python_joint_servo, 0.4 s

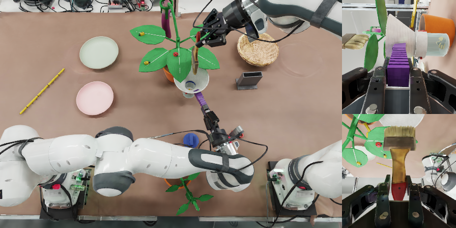R joints 36 -11 -1 -118 47 123 99, 406 -72 461, -10 71 -69, -99 -11 2, 30. L joints -84 71 -17 -54 93 62 -38, 256 -119 196, 93 36 5, 5 1 -100, 23. Camera -84 17 1053, 35 1 -94, 0 -100 -1
right.servo_j([0.624, -0.196, -0.022, -2.059, 0.827, 2.146, 1.730])
right.gripper.move(0.030)
left.servo_j([-1.468, 1.246, -0.304, -0.948, 1.617, 1.077, -0.656])
left.gripper.move(0.023)

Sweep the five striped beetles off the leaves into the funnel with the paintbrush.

right.servo_j([0.618, -0.238, -0.026, -2.034, 0.809, 2.084, 1.747])
right.gripper.move(0.000)
left.servo_j([-1.467, 1.246, -0.305, -0.948, 1.617, 1.077, -0.656])
left.gripper.move(0.000)
